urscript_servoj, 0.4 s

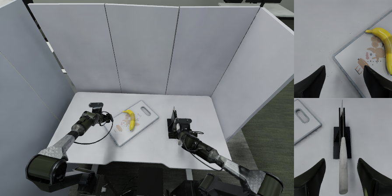R joints 49 67 -40 -41 47 69, 253 -181 185, 64 1 -77, 3 -100 2, 54. L joints -7 74 -46 12 34 -21, 320 286 167, 53 6 -85, 9 -100 -1, 65. Camera -127 -16 912, 65 4 -76, 7 -100 0
servoj([0.8528, 1.1736, -0.6968, -0.7223, 0.8224, 1.1984]) # right
rq_move(116) # right
servoj([-0.1222, 1.2840, -0.8037, 0.2079, 0.6005, -0.3629]) # left
rq_move(89) # left

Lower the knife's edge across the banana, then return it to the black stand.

servoj([0.8859, 1.1192, -0.7961, -0.6461, 0.9659, 1.1036]) # right
rq_move(114) # right
rq_move(88) # left
